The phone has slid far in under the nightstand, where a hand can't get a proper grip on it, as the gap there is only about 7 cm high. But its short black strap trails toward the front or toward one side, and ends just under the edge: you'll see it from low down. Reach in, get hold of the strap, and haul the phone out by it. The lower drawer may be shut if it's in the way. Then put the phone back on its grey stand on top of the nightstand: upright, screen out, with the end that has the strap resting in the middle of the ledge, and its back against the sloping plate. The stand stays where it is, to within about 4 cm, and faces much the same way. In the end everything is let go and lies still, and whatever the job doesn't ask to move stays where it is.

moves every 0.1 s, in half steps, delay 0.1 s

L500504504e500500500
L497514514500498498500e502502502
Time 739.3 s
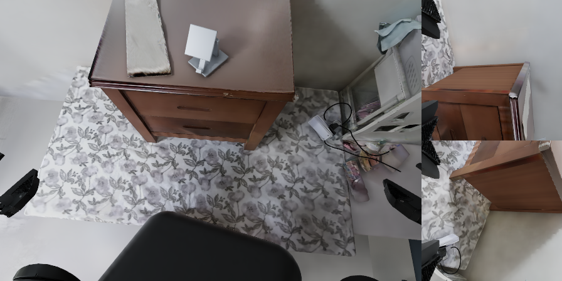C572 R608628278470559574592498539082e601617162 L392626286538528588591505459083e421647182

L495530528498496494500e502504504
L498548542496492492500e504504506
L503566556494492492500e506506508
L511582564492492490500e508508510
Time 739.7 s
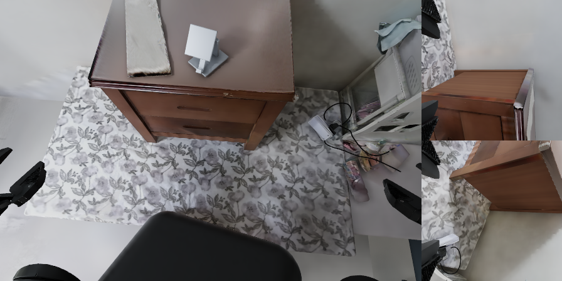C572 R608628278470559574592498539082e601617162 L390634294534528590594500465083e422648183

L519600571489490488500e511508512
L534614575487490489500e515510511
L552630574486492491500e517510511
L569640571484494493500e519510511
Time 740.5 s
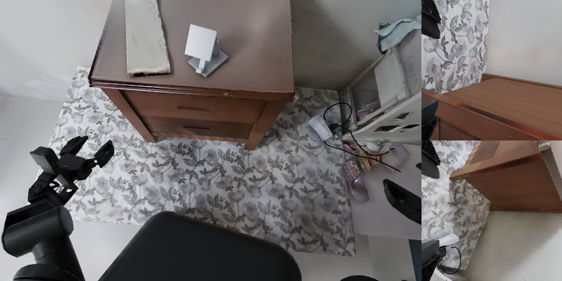C572 R608628278470559574592498539082e601617162 L409683319523545586597488480083e428651187

L649634513482502505500e524508507
L652624497482504507500e524506505
L653608485484508509500e524504503
L645592475486508509500e522504503
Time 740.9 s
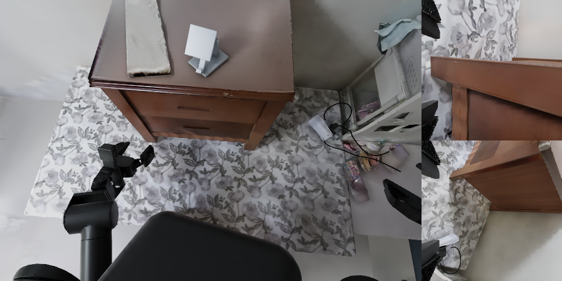C572 R608628278470559574592498539082e601617162 L439712320520558579598492481083e433652188

L639576469490508508500e520502501
L625560466494508508500e518502499
L608546465494508508500e516500499
L589534470496508508500e514500499
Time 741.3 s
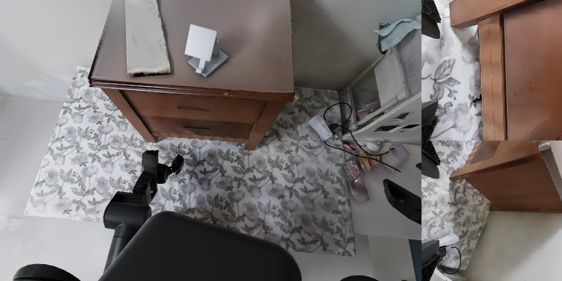C572 R608628278470559574592498539082e601617162 L463725314519563575597498477083e436653188

L567522477498506506500e510500500
L539512486e506500500
L516502495e502500500
hold
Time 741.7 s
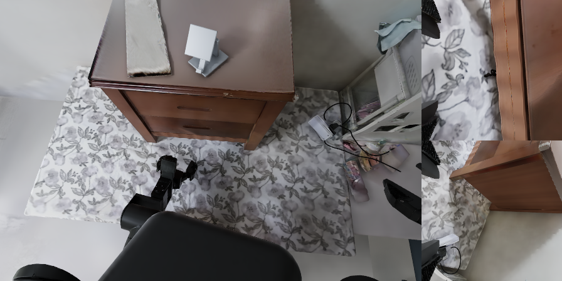C572 R608628278470559574592498539082e601617162 L471728310519564574597500475083e438653187

hold
hold
hold
L507502512500498500460
L511502522500496500460
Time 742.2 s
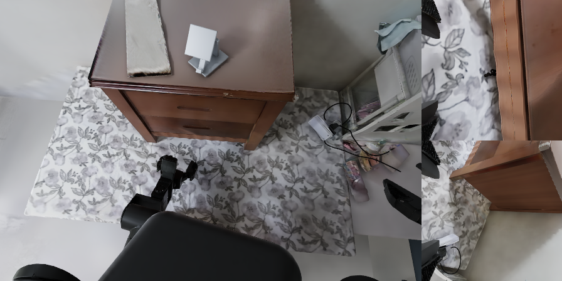C572 R608628278470559574592498539082e601617162 L471728311519564574597500475081e437653188

L513502529500494500460e490510533
L513502529500494500460e482510537
L513504527500496500472
L515504527498494500482
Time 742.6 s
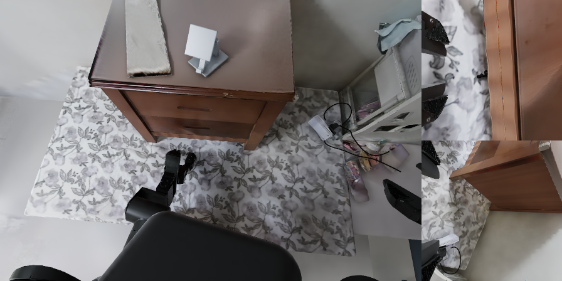C572 R608628278470559574592498539082e601617162 L474729317515564575598501480030e437655194

L515504527498494500491e494508536
L515502529500494498500e482508541
L511502529
L513502527500496500500
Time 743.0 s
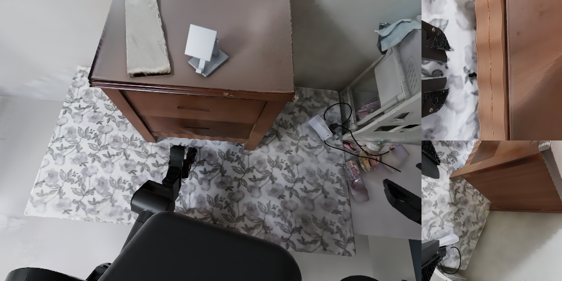C572 R608628278470559574592498539082e601617162 L476730322512565575599500484022e437656201

L511502527
L513504525500496500500e486504539
L509504524500494500500e476504541
L509502524
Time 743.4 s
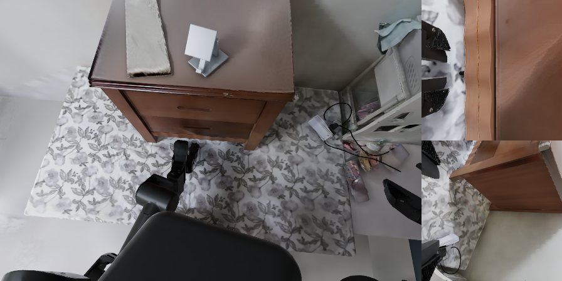C572 R608628278470559574592498539082e601617162 L478730327509565576599500488022e437657206

L511502522500498500500
L507502520
L509500518e482500533
L505500516500498500500e472498535
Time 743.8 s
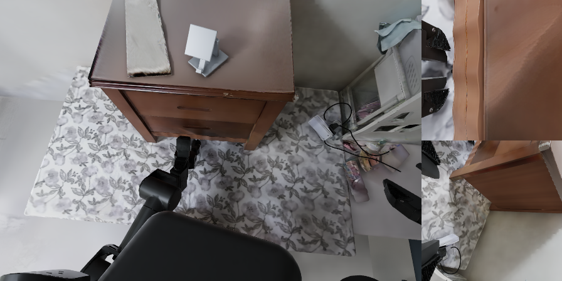C572 R608628278470559574592498539082e601617162 L480731330508565576599500490022e436658212

L503502516
L507502514500498500500
L504502508
L506500508e481496523
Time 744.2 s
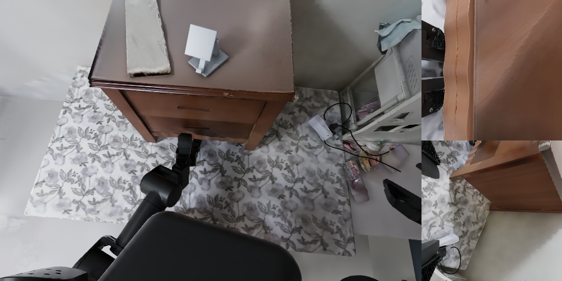C572 R608628278470559574592498539082e601617162 L480731332507565576600500491022e433657216

L502502508e473496529
L500502510
L502504508
L502504508
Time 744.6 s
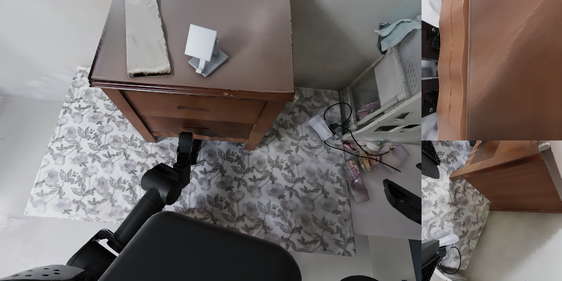C572 R608628278470559574592498539082e601617162 L480732334506565576600501491022e431657220

L502502508e487496521
L504500508e483496523
L500502508
L502504508
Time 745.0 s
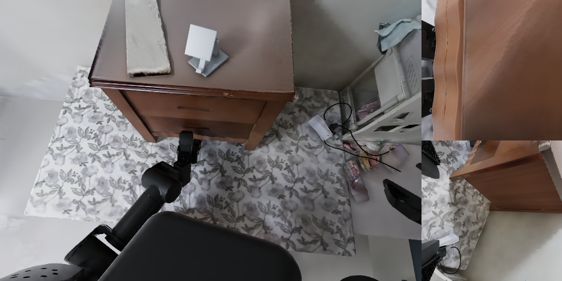C572 R608628278470559574592498539082e601617162 L481732335507565576600500491022e430656223

L500504508
L502502506500498498500
L502504504e489496519
L502506504e485494521
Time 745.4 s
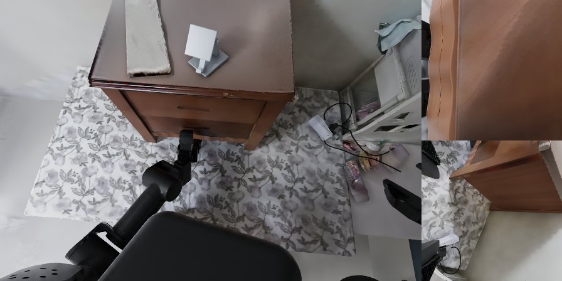C572 R608628278470559574592498539082e601617162 L481733336506565576600499493022e430656224

L498506504
L500506500
L500506496
L498506496
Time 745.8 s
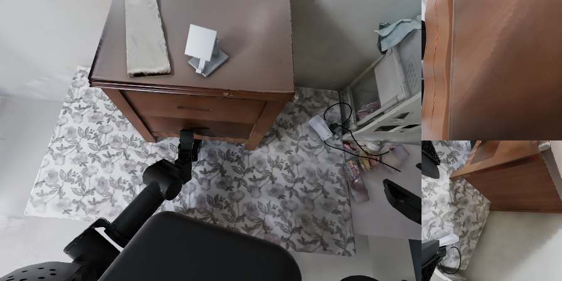C572 R608628278470559574592498539082e601617162 L481733338506564576600500492022e429656226

L498504496
L500504496
L500504496
L500504496
L500504498
L500504498
L500504498500500500485
L500504498500500500485
L500504496498500500489
L500506494
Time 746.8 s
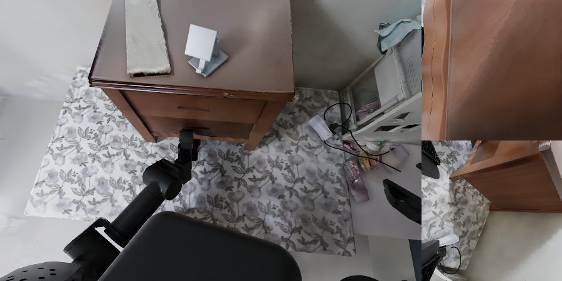C572 R608628278470559574592498539082e601617162 L481732338506564577600500493008e429656226

L502506494
L502506494
L500506494
L500506494
L502506494
L502506494
L502506494
L500506494
L500506494
L502506494
L502506494
L499506482492502500500
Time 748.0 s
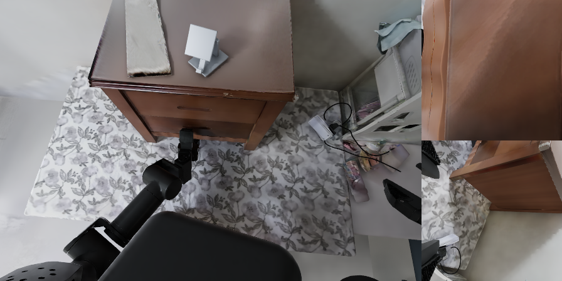C572 R608628278470559574592498539082e601617162 L481732338506564577600500493005e428656226

L499506470486502503500
L496506464484500503500
L497506476490500500500
L495506476490500500500
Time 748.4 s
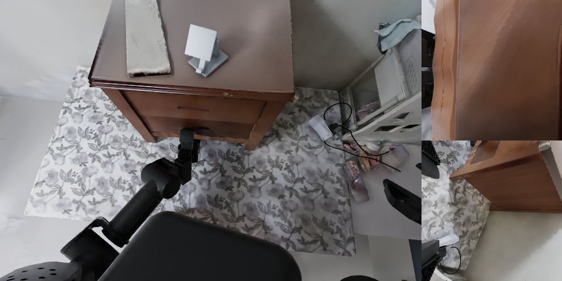C572 R608628278470559574592498539082e601617162 L481732333506570571600500492005e427655226

L493506470486500503500e482496505
L494506464482500503500e482494507
L497506476488500503500
L499506474488500501500
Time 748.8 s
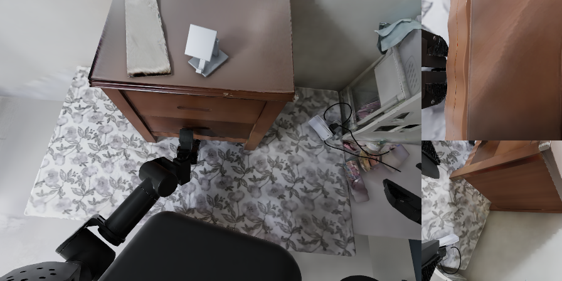C572 R608628278470559574592498539082e601617162 L480733329505576565600500492005e425655227

L496506468486500501500
L494506464484500501500
L495506474488500501500
L495506474488500503500
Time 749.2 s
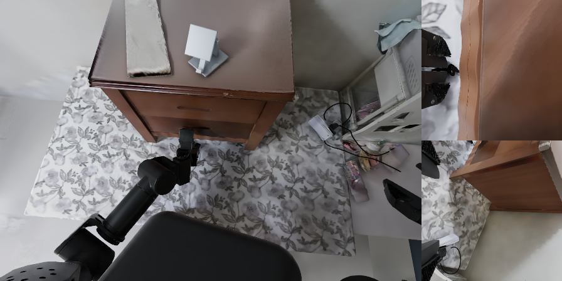C572 R608628278470559574592498539082e601617162 L480733324505581558600499492005e424655227

L494506468486500503500
L494506466484500503500e490496506
L497504476490500500500e488496507
L498504490496502500509
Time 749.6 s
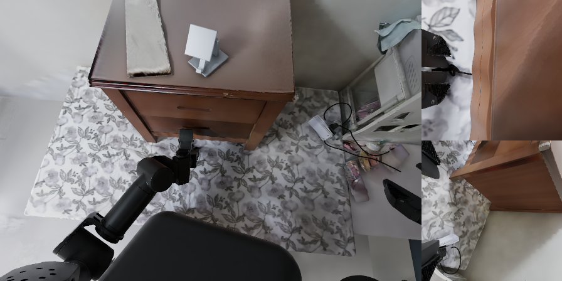C572 R608628278470559574592498539082e601617162 L479733320504586551600499493005e424654228

L500504496498502502509
L498502498498502502507
hold
L496502500500498500495
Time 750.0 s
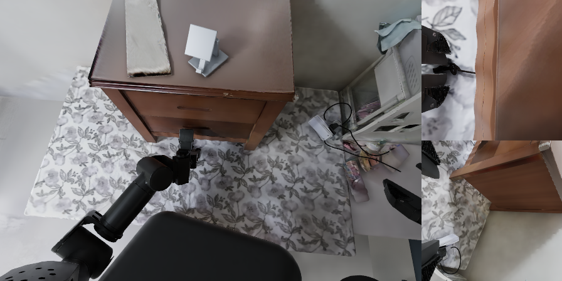C572 R608628278470559574592498539082e601617162 L480733319505587550600499491013e423654228

L496502502500498502495
L496502502500498502495
L498502500500500500495
L496490490500500500495e486496497
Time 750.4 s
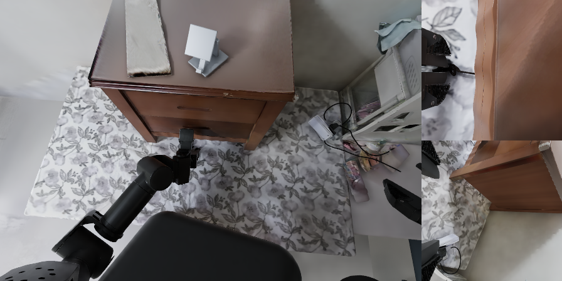C572 R608628278470559574592498539082e601617162 L480733319504586550600500492007e423654228

L495478482500500500495
L497458474502500500495
L498442468502500500495
L497462482502498500506
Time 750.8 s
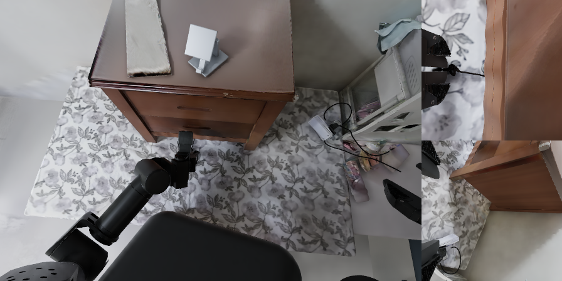C572 R608628278470559574592498539082e601617162 L479727313504587549600501491006e420654226

L500484500
L498494506
L498492508
L498492508
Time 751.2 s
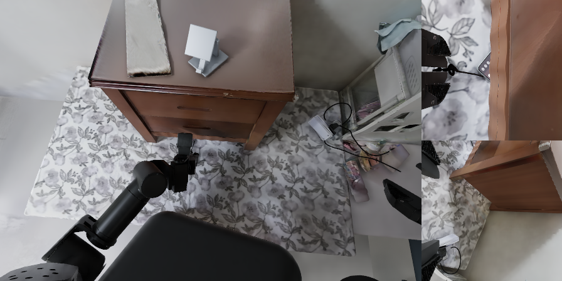C572 R608628278470559574592498539082e601617162 L479726312504587549600501491006e419654224

L498492508
L500494506
L500496504
hold
hold
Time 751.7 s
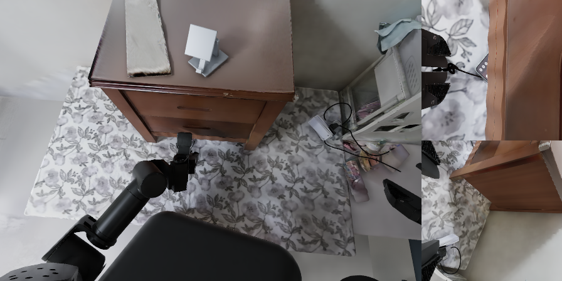C572 R608628278470559574592498539082e601617162 L479725312504587550600500492006e418653224

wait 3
L492502496500502500500e490498496
L473508487502506502500e467490488
L445516475506510504500e437478477
L426522455506518508500e412462466
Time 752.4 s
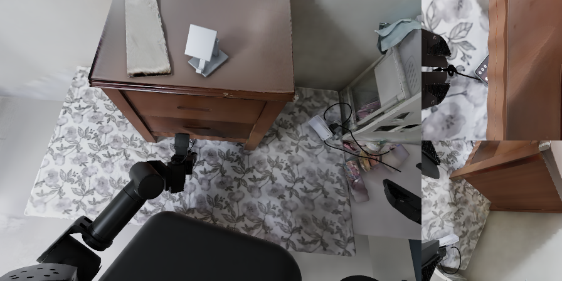C572 R608628278470559574592498539082e601617162 L474726311505585552599501489006e411650222

L419522434506526508500e396446461
L422514418504532506500e388428461
L429510399500538506500e388412467
L443502385496544504500e397402475
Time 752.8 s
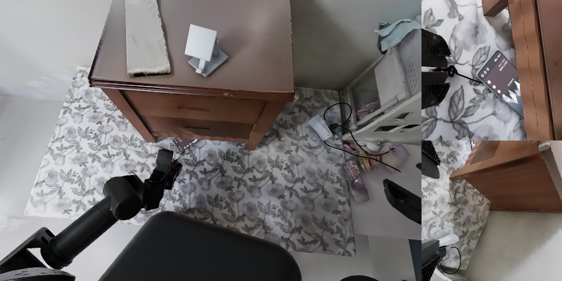C572 R608628278470559574592498539082e601617162 L459728297514583554595505468006e392638215

L456496376492546502500e409396484
L468490375490542500500e426398495
L479486385488538499500e444408503
L485488405488530499500e460428506
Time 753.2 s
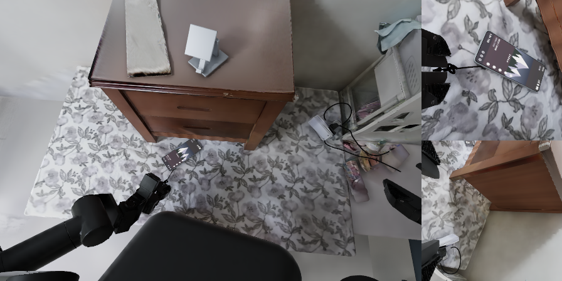C572 R608628278470559574592498539082e601617162 L453725275529585544581503442006e377620213

L491492438492518500500e478456505
L497498470496508500500e492482502
L499502488
L498502494
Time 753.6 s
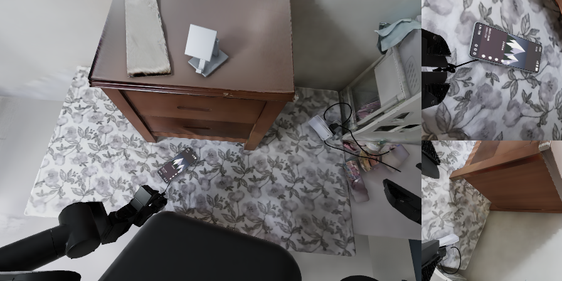C572 R608628278470559574592498539082e601617162 L452724268532586539576501435006e373613214

L498502496
L498504496
L498504496
L498502496
hold
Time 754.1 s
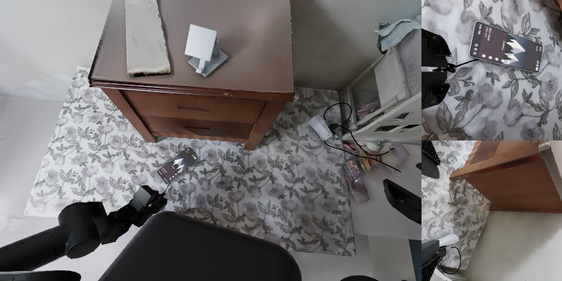C572 R608628278470559574592498539082e601617162 L452724267532587538576500435006e373613214

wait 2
L500500498500500500540
L500498500500500500540
L500486500500500500540
L500474500500500500540
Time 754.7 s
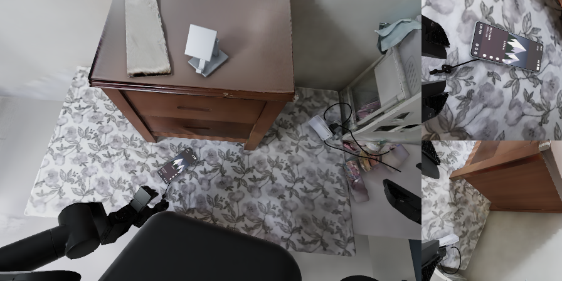C572 R608628278470559574592498539082e601617162 L452723267532587538576500435043e372611214

L500464504500500500539
L500458504500500500529
L500462504502500500516
L498470504502500500506
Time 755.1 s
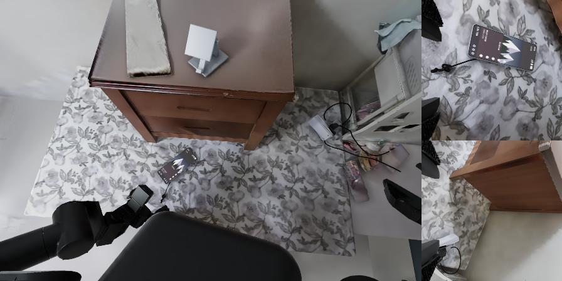C572 R608628278470559574592498539082e601617162 L452716267532587538576500435082e371607216

L500484502
L500494504
hold
L500498504
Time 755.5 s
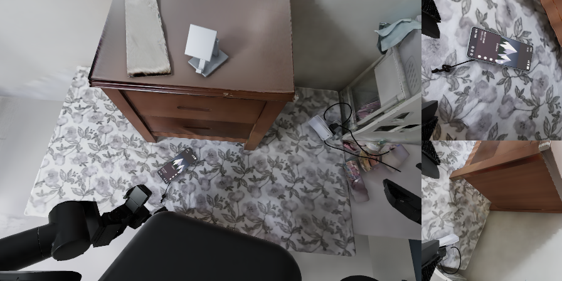C572 R608628278470559574592498539082e601617162 L452714267532587538576500435083e370604217

L500498504
L500498504
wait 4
L504502508e502508498
L515510527506506496500e510528494
L529518557512512493500e519552487
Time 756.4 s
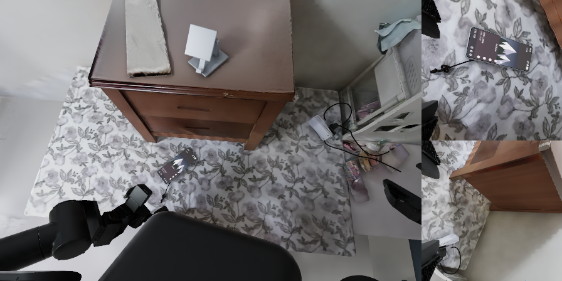C572 R608628278470559574592498539082e601617162 L453715268534586538575500434083e371608216

L532528579514514493500e531576485
L534534592514514495500e545592486
L529540601512512497500e558598491
L527544597506510500500e568600497
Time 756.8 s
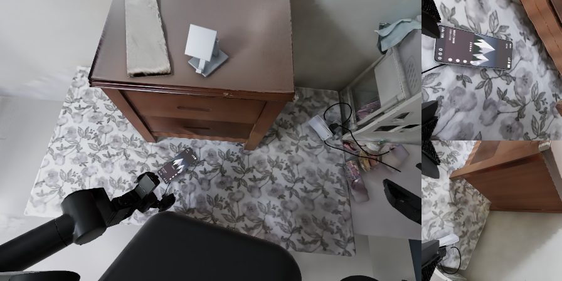C572 R608628278470559574592498539082e601617162 L460722284542581541567503426083e379623213

L518546589e574594501
L516542575498502500500e576582504
L513538555494500500500e570566509
L510528542494498500500e557548509
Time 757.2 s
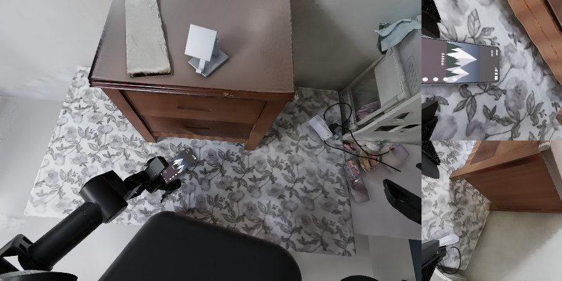C572 R608628278470559574592498539082e601617162 L464731298543582538564502423083e392638213

L507516526496498500500e536528508
L501506512e516512505
L498500506
hold
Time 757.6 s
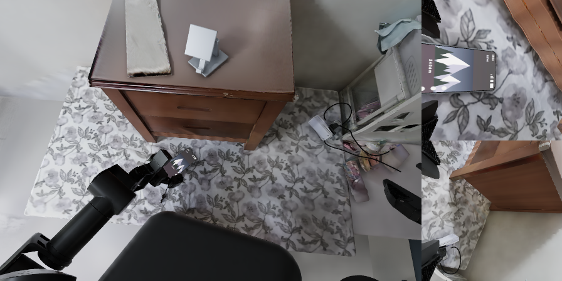C572 R608628278470559574592498539082e601617162 L465733301543583537565500424083e397643214

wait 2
L500504500
L500506500
L500508500
L502508500
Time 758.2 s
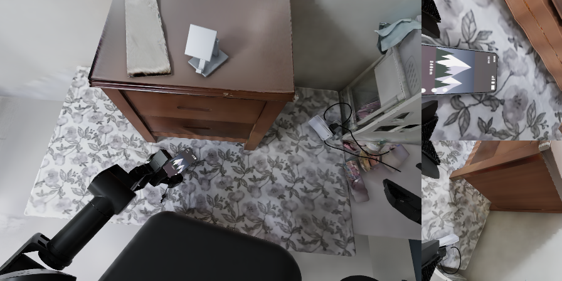C572 R608628278470559574592498539082e601617162 L464734301542583537565500424083e398643214

L502508498
L504508498
L504508498
L504508498
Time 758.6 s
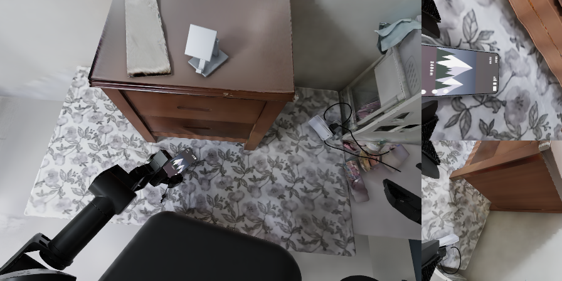C572 R608628278470559574592498539082e601617162 L464736301542583537565500424083e398644214

L502506498
L502504498498502500467
L504502498498502500467
L502500500500500500471
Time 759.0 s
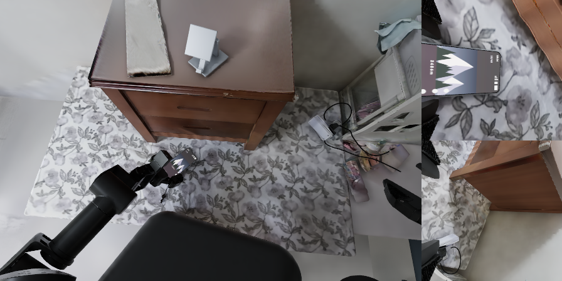C572 R608628278470559574592498539082e601617162 L464736301543583536565500424073e398644214

L502502498500500500478
L502502498500500500478
L502502498500500500478
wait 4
L500490492
L499478488
L497448480
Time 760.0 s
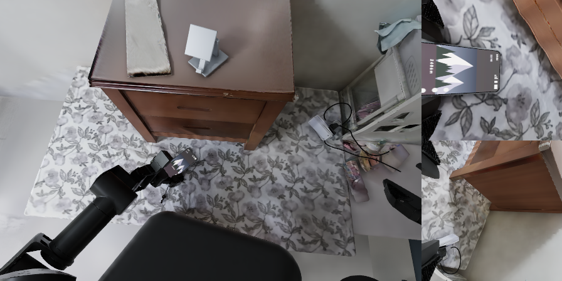C572 R608628278470559574592498539082e601617162 L465736299543583536565500424073e398643214

L495424482
L499400480506502496490
L501386480506504492490
L501378488508504490490
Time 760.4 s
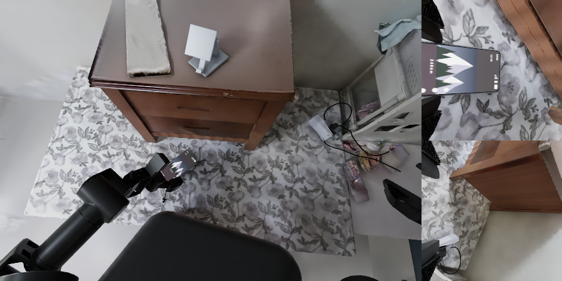C572 R608628278470559574592498539082e601617162 L465721294545582536564499423073e392639209

L502376498509506488490
L504376502509506486490
L504378502509506488490
L506376502511506487490
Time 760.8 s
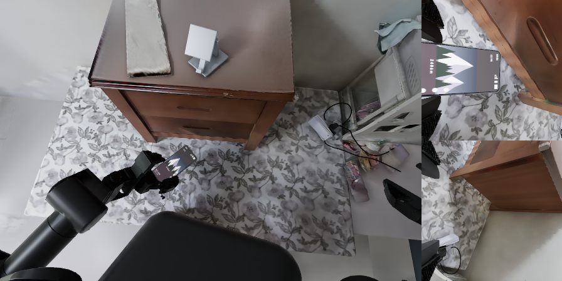C572 R608628278470559574592498539082e601617162 L467694292555575538560497420073e385630204

L506374502511506485490
L504376502511506485490
L504376504511506487490
L506376504511504487490
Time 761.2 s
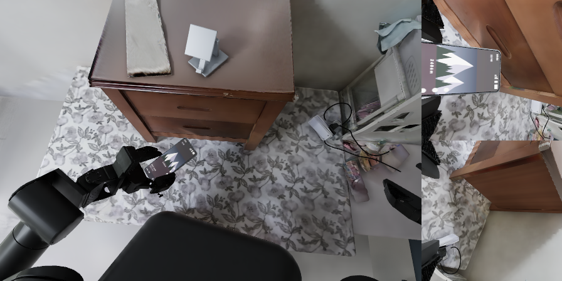C572 R608628278470559574592498539082e601617162 L469670291564566539556495417073e383627201

L506372504511504487490
L506370504511506485490e501504516
L506370508513506485490e497504530
L502372508513504487490
